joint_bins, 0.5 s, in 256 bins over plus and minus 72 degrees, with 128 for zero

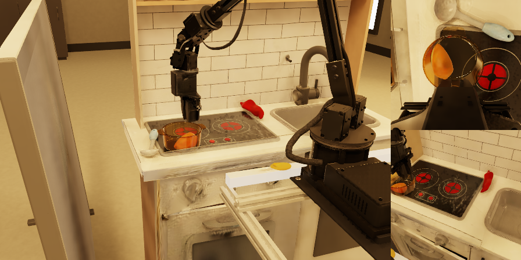R joints 33 19 18 2 53 -65, 269 174 139, -3 -1 -100, 99 11 -3, 10. Camera -479 381 442, 88 -26 -40, -28 -96 1

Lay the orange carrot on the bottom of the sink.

133 128 135 128 123 130 0
